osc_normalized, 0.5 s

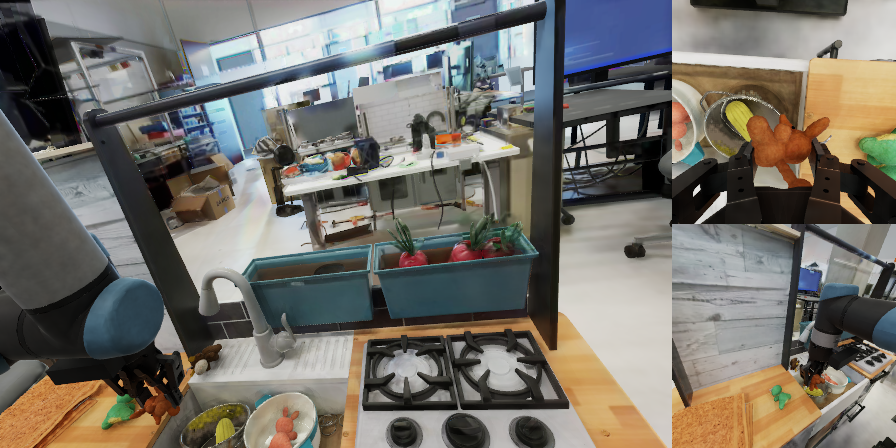R 569 127 214, 0 -3 -100, -9 100 -3, 42. Camera 246 -323 625, 90 23 -38, 17 -96 -21

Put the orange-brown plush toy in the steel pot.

[0.063, -0.192, -0.153, 0.024, -0.010, -0.580, 0.95]
